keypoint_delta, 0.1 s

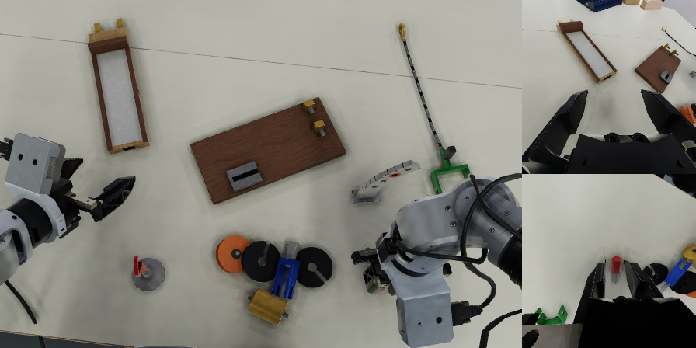R 141 663 114, -9 99 -10, -98 -10 -17, 25. L -190 634 239, 46 55 70, 89 -26 -38, 76. Camera 681, 0 94 35, 100 0 0

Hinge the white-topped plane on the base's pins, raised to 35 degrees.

R505470505501501495491498498 L539497509444519545436499497
